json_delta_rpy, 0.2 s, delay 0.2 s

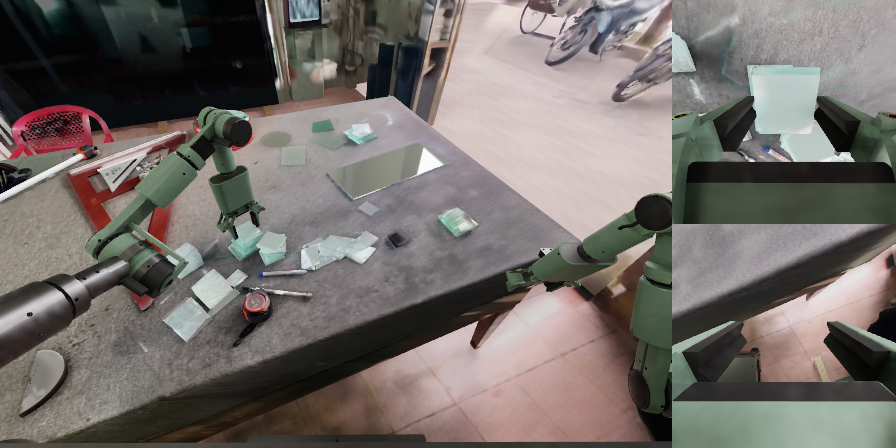R 496 -458 83, 26 0 -97, -2 -100 0, 75. L 704 266 72, 0 1 -100, 70 -72 0, 60. Base. Camera 106 0 679, 71 0 -70, 0 -100 0

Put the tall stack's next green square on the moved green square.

{"left": {"position": {"x": -9.7, "y": -29.0, "z": 1.2}, "rotation": {"roll": 0.0, "pitch": -0.1, "yaw": 7.7}, "grip": 0.75}}
